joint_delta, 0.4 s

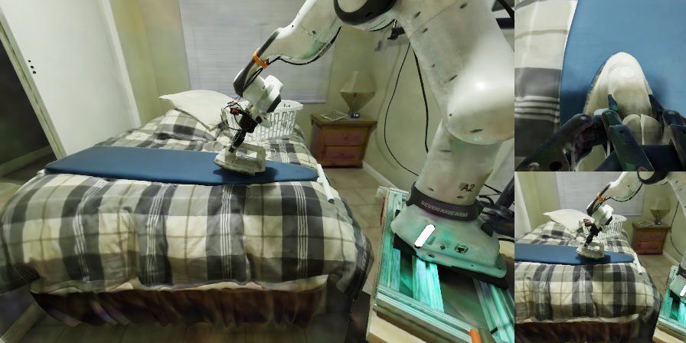R joints -8 36 -2 -103 60 149 82, 721 -80 158, 43 35 -83, 62 -79 -1, 32. Camera 150 585 493, 48 -74 -46, -84 -55 1

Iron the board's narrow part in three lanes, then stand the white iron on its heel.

R502466508484510508508468
